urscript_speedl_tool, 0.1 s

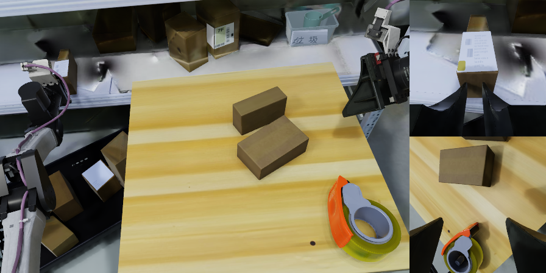R 278 531 451, -70 66 27, 68 49 55, 87. L -500 732 755, -14 7 99, 99 0 14, 20. Camera 794, -5 81 59, 100 6 0

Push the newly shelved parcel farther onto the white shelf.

speedl(in_tool([0.000, 0.000, 0.000, 0.00, 0.00, 0.00]), a=5) # right
rq_move(0) # right
speedl(in_tool([0.000, 0.000, 0.000, 0.00, 0.00, 0.00]), a=5) # left
rq_move(195) # left
